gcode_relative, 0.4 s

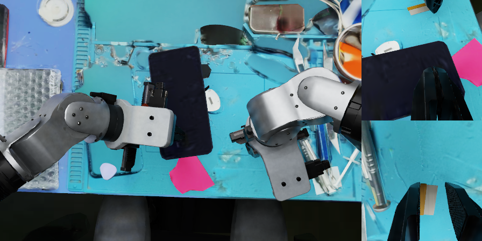R 157 -112 13, -21 -6 -98, -32 95 1, 25. L 173 15 38, -10 -76 -64, -99 13 1, 0. Camera 146 1 715, 7 2 -100, 0 -100 -2

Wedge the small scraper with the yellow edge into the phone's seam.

T1 G91 G1 X4.7 Y0.0 Z-0.2 A0.0 B0.0 C-0.1 S24.6
